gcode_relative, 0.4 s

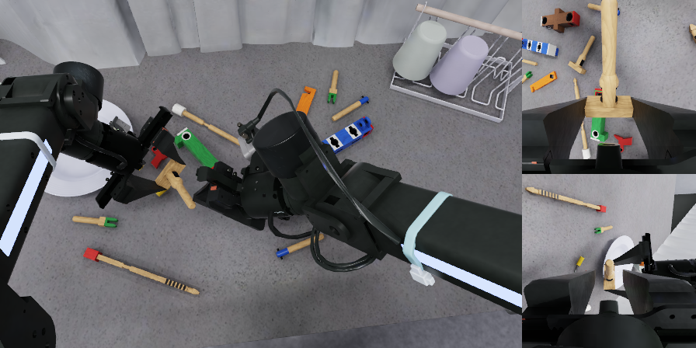R 343 24 231, 34 70 -63, 26 57 78, 33. L 428 73 169, -11 -51 -85, -48 78 -40, 50. Camera 157 6 756, 36 -11 -92, -29 -96 1

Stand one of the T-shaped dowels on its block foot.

T1 G91 G1 X8.2 Y12.7 Z-10.0 A0.0 B0.0 C0.0 S32.3
T2 G91 G1 X0.0 Y0.0 Z0.0 A0.0 B0.0 C0.0 S8.2
